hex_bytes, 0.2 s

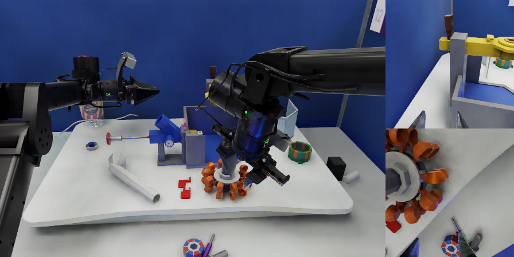R 94 377 485, -8 96 25, 65 25 -72, 33. L -108 312 794, 95 9 29, 30 0 -96, 28. Camera 465, 0 48 88, 100 0 0

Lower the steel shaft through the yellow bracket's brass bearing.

73E8B787872B7868AB9EA800800800800800800AC9
